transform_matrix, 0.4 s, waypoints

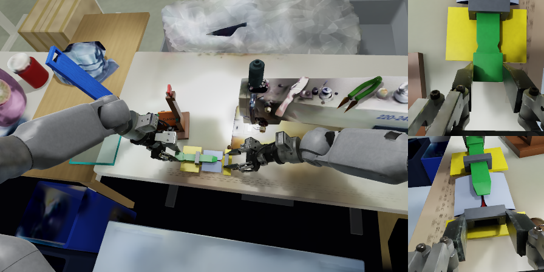R 482 89 18, 3 88 -46, 100 -3 0, 42. L 487 251 39, -1 -38 -92, -100 1 0, 30. Camera 154 -2 870, 44 18 -88, 8 -98 -16
right matrix: 0.015 0.999 0.028 0.482 0.465 -0.032 0.885 0.089 0.885 0.000 -0.465 0.018; gripper: 0.042
left matrix: -0.013 -1.000 -0.005 0.487 -0.923 0.014 -0.384 0.251 0.384 0.000 -0.923 0.039; gripper: 0.030

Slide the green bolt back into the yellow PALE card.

right matrix: 0.019 0.999 0.035 0.480 0.468 -0.040 0.883 0.088 0.883 0.000 -0.469 0.016; gripper: 0.000
left matrix: -0.013 -1.000 -0.002 0.488 -0.922 0.013 -0.387 0.239 0.387 -0.004 -0.922 0.039; gripper: 0.000
